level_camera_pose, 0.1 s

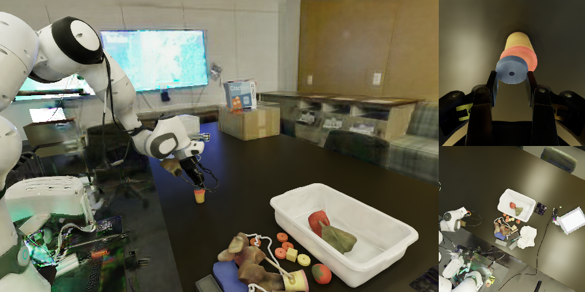R -122 462 879, 25 95 19, -60 0 80, 35. Camera 557, -2 31 95, 100 6 0
R470616470525595519440500580035

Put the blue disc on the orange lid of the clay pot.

R470616472526594520439500579000
